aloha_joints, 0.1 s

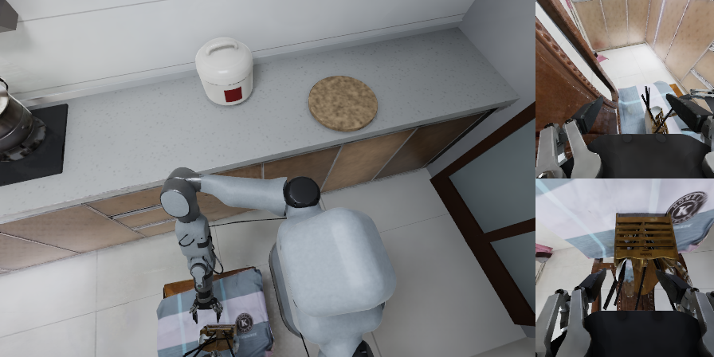R joints -149 -73 58 95 -94 -18 -1, 411 76 170, 14 74 -66, -98 19 1, 86. L joints 87 -44 -22 -136 -52 35 -32, 424 220 323, 81 -10 -58, -15 -99 -3, 100. Camera 147 25 1382, -9 -40 -91, -98 21 0
[1.518, -0.763, -0.381, -2.377, -0.907, 0.608, -0.567, 1.00, -2.592, -1.270, 1.008, 1.660, -1.633, -0.318, -0.016, 0.86]

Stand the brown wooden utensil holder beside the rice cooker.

[1.518, -0.763, -0.381, -2.377, -0.907, 0.608, -0.567, 1.00, -2.655, -1.311, 1.055, 1.585, -1.628, -0.291, -0.012, 0.85]
